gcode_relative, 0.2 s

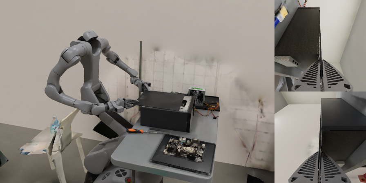R 361 31 160, 72 69 0, 0 1 -100, 5. L 373 304 159, 67 -74 -1, 1 0 100, 6. Camera 955 -1606 884, -32 88 -34, 94 34 0

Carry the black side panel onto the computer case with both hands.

T1 G91 G1 X-0.1 Y-0.2 Z-1.7 A0.0 B0.0 C0.0 S1.3
T2 G91 G1 X-0.5 Y-0.2 Z-2.2 A0.0 B0.0 C0.0 S0.9
